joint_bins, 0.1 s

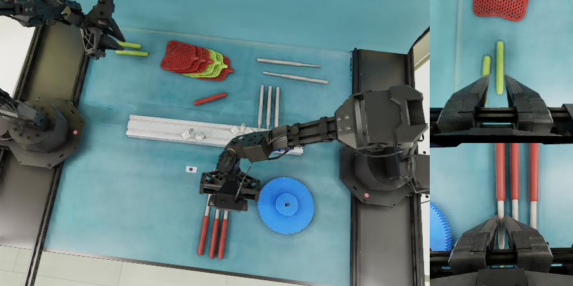R joints 6 27 17 45 54 -114, -149 -62 16, -57 0 -82, 2 100 -1, 8. L joints 81 4 46 -56 43 123, 291 302 55, 10 -58 -81, -99 -5 -9, 20. Camera -239 -27 897, 29 2 -96, 11 -99 1

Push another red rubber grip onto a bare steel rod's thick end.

128 128 128 128 128 128 0 128 128 128 128 128 128 79
